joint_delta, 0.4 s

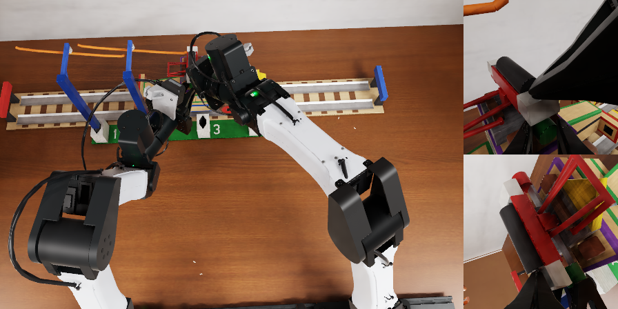R joints 32 120 101 -17 -6 85, 499 86 197, 62 53 -58, -45 -37 -81, 0. L joints -10 113 47 62 23 2, 486 98 165, 84 -55 -6, -55 -84 0, 19. Camera 29 22 899, 37 -1 -93, -4 -100 0

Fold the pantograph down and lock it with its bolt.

R500500497502499500500 L501500500500502500481
